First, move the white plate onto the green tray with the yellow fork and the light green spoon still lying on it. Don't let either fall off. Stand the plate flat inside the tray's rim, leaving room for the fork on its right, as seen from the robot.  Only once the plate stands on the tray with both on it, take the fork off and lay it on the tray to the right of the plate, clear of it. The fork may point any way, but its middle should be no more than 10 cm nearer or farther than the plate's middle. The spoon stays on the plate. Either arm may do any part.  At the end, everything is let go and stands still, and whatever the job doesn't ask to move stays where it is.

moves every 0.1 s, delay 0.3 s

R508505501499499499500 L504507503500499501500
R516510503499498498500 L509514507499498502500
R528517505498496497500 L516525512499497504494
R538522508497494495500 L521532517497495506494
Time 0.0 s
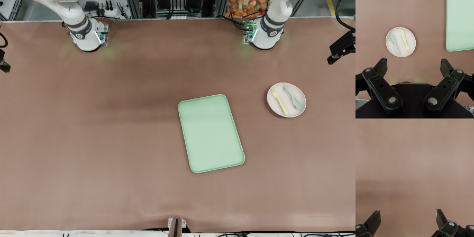C570 R378610320501600498400501491086e368568437 L618616330502600502400502494086e629566445

R540522511496494495500 L522533522497495507494
R541521515496494494500 L523533526496496508495
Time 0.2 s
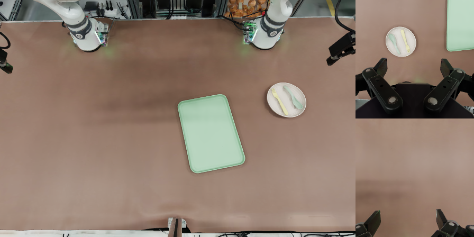C570 R379611319501600498401501490086e368568437 L619618330502600503400502493086e629566445

R541520518495495494500 L522533529496497508495
R542521519495495493500 L522534529495497508495
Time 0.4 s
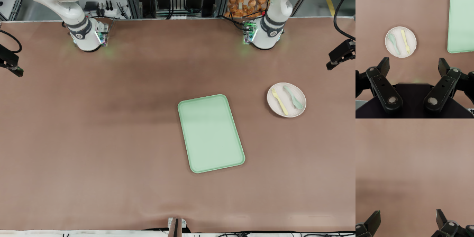C570 R385615319503600497401503487086e369567437 L622623330500600503400500490080e630566447

R530515517496496495500 L516525524496498507500
R530516517496496495500 L515526523496498507495
